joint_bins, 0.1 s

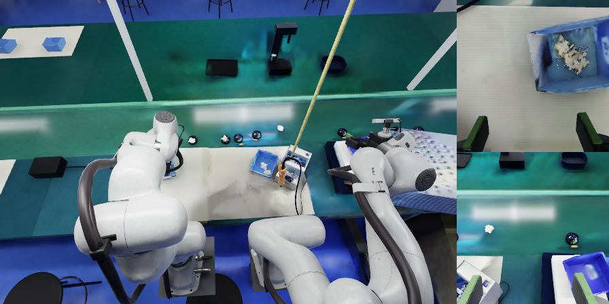R joints 3 -57 -57 -152 -1 154 -53, 352 -546 390, 84 1 -55, 1 -100 0, 86. L joints 5 -20 -1 -156 15 134 -97, 381 259 181, -1 19 -98, 100 4 -1, 86. Camera -178 6 1176, 52 -3 -85, -6 -100 0

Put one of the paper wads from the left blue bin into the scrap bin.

128 128 128 128 128 128 128 255 128 128 128 128 128 128 127 255
